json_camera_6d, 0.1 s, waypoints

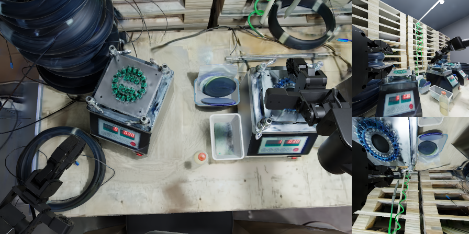R 343 -161 830, -2 -64 77, -2 -77 -64, 3. L -257 65 729, 59 -79 15, 1 19 98, 40. Camera 1097, 0 -21 -98
{"right": {"position": [0.343, -0.161, 0.830], "rotation": [-0.999, 0.033, -0.004, -0.023, -0.771, -0.636], "gripper": 0.003}, "left": {"position": [-0.257, 0.065, 0.729], "rotation": [0.809, 0.575, -0.122, 0.010, 0.195, 0.981], "gripper": 0.040}}

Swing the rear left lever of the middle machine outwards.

{"right": {"position": [0.346, -0.198, 0.848], "rotation": [-1.000, 0.025, 0.000, -0.021, -0.878, -0.478], "gripper": 0.002}, "left": {"position": [-0.258, 0.065, 0.730], "rotation": [0.809, 0.575, -0.120, 0.006, 0.197, 0.980], "gripper": 0.039}}
